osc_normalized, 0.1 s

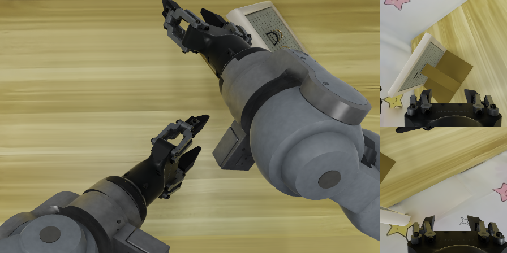R 573 66 253, 60 37 -71, 9 85 52, 61. L 397 41 204, 42 -55 -72, -79 16 -59, 61. Camera 415 72 829, -1 -2 -100, 1 -100 2

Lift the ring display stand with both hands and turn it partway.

[0.024, -0.009, 0.001, -0.101, -0.003, 0.061, -0.18, 0.006, -0.054, 0.008, 0.020, -0.031, -0.038, -0.18]
